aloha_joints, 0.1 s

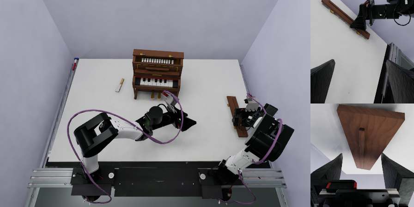R joints -39 96 39 3 -30 -33, 311 -470 24, 71 5 -70, -7 100 0, 82. L joints -57 106 50 53 11 -34, 241 -151 172, 38 -92 -4, -76 -33 56, 81. Camera -159 19 971, 51 -1 -86, 1 -100 1
[-1.001, 1.846, 0.873, 0.927, 0.199, -0.592, 0.87, -0.674, 1.675, 0.689, 0.047, -0.518, -0.569, 0.89]

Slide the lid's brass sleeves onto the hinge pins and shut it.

[-1.001, 1.846, 0.873, 0.927, 0.199, -0.592, 0.87, -0.658, 1.677, 0.657, 0.073, -0.496, -0.544, 0.90]
